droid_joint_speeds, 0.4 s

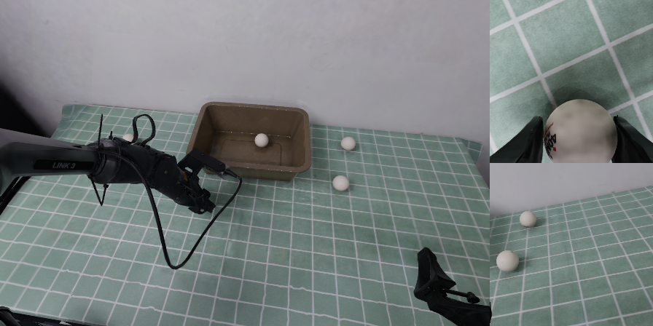R joints -7 2 2 1 16 7, 185 -319 166, 95 -11 -31, -15 -98 -12, 100. L joints -25 105 -49 -7 20 7, 324 144 26, 28 -14 -95, -44 -90 0, 39. Camera 34 -11 558, 61 8 -78, 14 -99 0

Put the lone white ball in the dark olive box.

[0.00, 0.00, 0.00, 0.00, 0.00, 0.00, 0.00, 0.01, -0.28, -0.59, 0.05, 0.73, -0.19, 0.66]
